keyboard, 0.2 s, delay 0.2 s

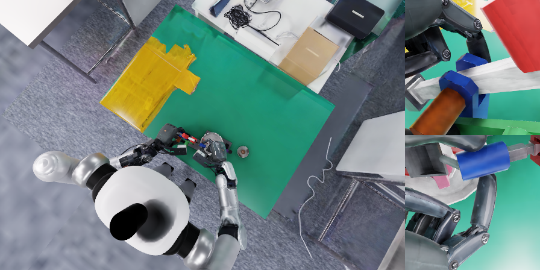R 8 978 73, -65 70 29, 34 -8 94, 17, tips 69 131 57, 54 125 141, 33 96 74, 11 104 76, -12 113 68. L -104 1004 126, 58 81 4, -49 39 -78, 32, tips 48 -126 90, 3 -137 149, -10 -96 73, -31 -98 75, -50 -97 68. Camera 1117, 1 99 13, 100 -1 0

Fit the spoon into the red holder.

R> a2 w1 x10 L> x15
